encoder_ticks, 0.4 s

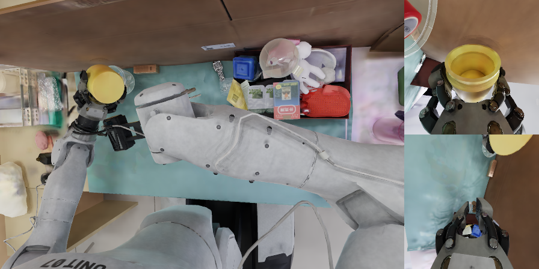R joints -37 -62 18 -111 -50 -30 72, 320 38 223, 13 42 -90, 94 23 25, 15. L joints 97 -78 -91 -73 -46 -11 -52, 397 227 170, 85 -52 6, 26 52 82, 95. Camera 294 -199 788, -7 25 -97, -2 -97 -25
1628,1343,2256,783,1476,1703,2862,15,3156,1164,1008,1223,1529,1925,1461,95

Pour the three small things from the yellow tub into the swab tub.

1660,1353,2223,783,1486,1724,2840,0,3222,1140,1018,1107,2057,1645,1710,55
